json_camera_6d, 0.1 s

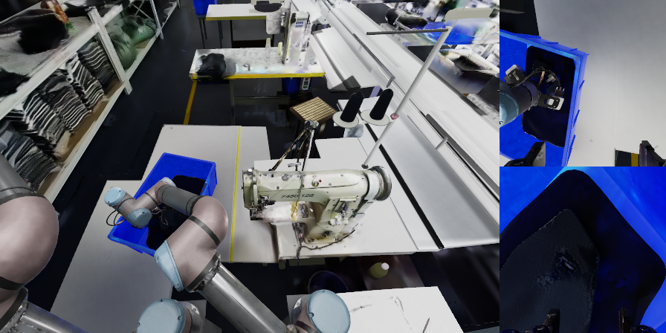R -485 286 1118, 17 54 82, -80 56 -21, 58. L -777 84 772, 34 34 88, -94 17 30, 88. Camera 1158, -1 -64 -77
{"right": {"position": [-0.485, 0.286, 1.118], "rotation": [0.573, 0.627, -0.528, -0.803, 0.560, -0.206], "gripper": 0.058}, "left": {"position": [-0.777, 0.084, 0.772], "rotation": [0.048, 0.923, -0.382, -0.940, 0.171, 0.296], "gripper": 0.088}}

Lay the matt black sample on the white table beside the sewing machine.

{"right": {"position": [-0.477, 0.309, 1.153], "rotation": [0.572, 0.628, -0.527, -0.803, 0.559, -0.207], "gripper": 0.058}, "left": {"position": [-0.777, 0.084, 0.772], "rotation": [0.048, 0.923, -0.382, -0.939, 0.172, 0.297], "gripper": 0.088}}
